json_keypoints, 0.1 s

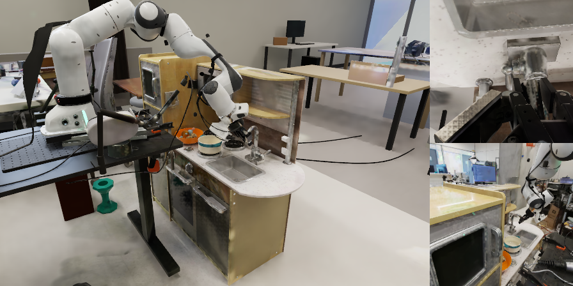R 642 -340 194, 57 -2 -82, 4 100 0, 27. Camera -154 -1280 718, 50 77 -40, 84 -55 0
{"arm": {"points": [574.1, -337.6, 292.8, 641.3, -363.3, 194.1, 643.1, -316.7, 194.1]}}

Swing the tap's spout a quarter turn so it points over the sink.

{"arm": {"points": [569.8, -337.5, 298.1, 636.5, -365.2, 199.4, 639.1, -318.4, 199.2]}}
